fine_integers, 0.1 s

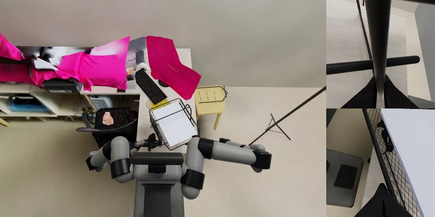R 221 -184 203, 7 79 -61, 95 13 28, 0. L 273 -2 48, 9 -92 -37, -96 -18 20, 8. Camera -143 -11 1314, 50 -1 -87, 1 -100 1
22076,-18407,20337,-14843,-19536,-10257,0,27347,-243,4816,16832,-12196,9349,803

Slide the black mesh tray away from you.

23298,-17839,20542,-14733,-19676,-10230,0,27346,-233,4817,16832,-12196,9349,0
